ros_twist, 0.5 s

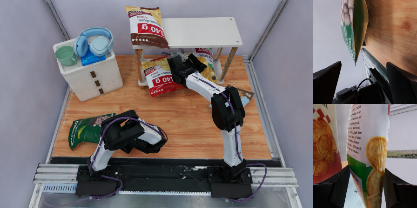R 499 -193 190, 75 -58 -32, -2 -50 86, 54. L 149 240 68, 46 82 -34, -20 -28 -94, 82. Camera -166 13 953, 51 2 -86, 2 -100 -2

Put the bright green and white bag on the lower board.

right_twist: {linear: {x: 0.000, y: 0.000, z: 0.001}, angular: {x: 0.00, y: 0.01, z: 0.00}}
right_gripper: {position: 0.049}
left_twist: {linear: {x: -0.001, y: 0.000, z: 0.001}, angular: {x: 0.01, y: 0.00, z: -0.01}}
left_gripper: {position: 0.083}
